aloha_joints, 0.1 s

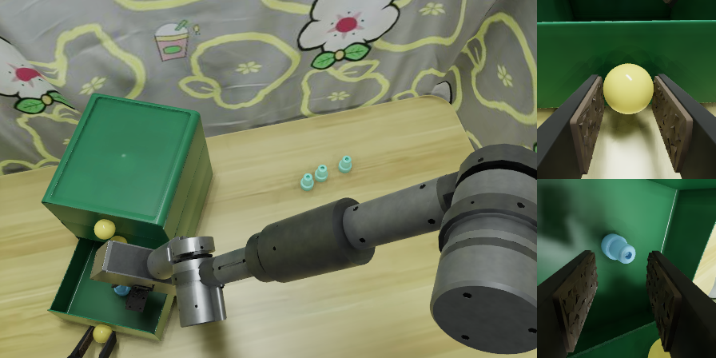R joints 21 127 -43 -48 -47 -13 108, 405 246 87, 21 46 -86, 24 83 50, 31. L joints 123 101 -65 -101 3 -2 -3, 330 311 42, 81 -40 -43, -44 -90 1, 31. Camera 132 64 897, 45 -10 -89, -22 -98 0
[2.145, 1.770, -1.142, -1.764, 0.053, -0.036, -0.049, 0.39, 0.372, 2.223, -0.753, -0.835, -0.815, -0.230, 1.889, 0.39]

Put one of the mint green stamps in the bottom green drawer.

[2.145, 1.770, -1.142, -1.764, 0.053, -0.036, -0.049, 0.25, 0.558, 2.144, -0.777, -1.109, -0.840, -0.122, 2.052, 0.52]
